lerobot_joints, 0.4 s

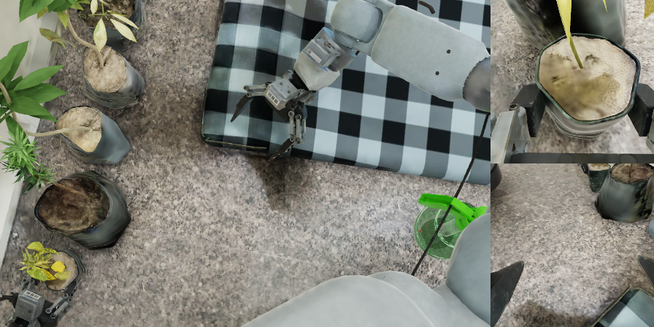R joints -24 44 -38 61 30 27 -72, 381 -146 191, -21 82 -53, 97 26 0, 101. L joints 68 -43 6 -57 -31 -32 34, 353 284 52, 56 -66 -50, -77 -64 0, 59. Camera 115 4 1329, 20 -10 -97, -47 -88 0
{"right_j1.pos": -23.6, "right_j2.pos": 44.1, "right_j3.pos": -38.2, "right_j4.pos": 60.8, "right_j5.pos": 30.3, "right_j6.pos": 27.0, "right_j7.pos": -72.4, "right_grip.pos": 99, "left_j1.pos": 68.2, "left_j2.pos": -43.5, "left_j3.pos": 6.4, "left_j4.pos": -56.9, "left_j5.pos": -31.4, "left_j6.pos": -32.0, "left_j7.pos": 34.3, "left_grip.pos": 58}

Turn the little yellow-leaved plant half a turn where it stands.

{"right_j1.pos": -23.6, "right_j2.pos": 44.1, "right_j3.pos": -38.2, "right_j4.pos": 60.8, "right_j5.pos": 30.3, "right_j6.pos": 27.0, "right_j7.pos": -72.4, "right_grip.pos": 100, "left_j1.pos": 70.4, "left_j2.pos": -40.6, "left_j3.pos": 5.5, "left_j4.pos": -62.1, "left_j5.pos": -32.3, "left_j6.pos": -30.0, "left_j7.pos": 32.9, "left_grip.pos": 18}
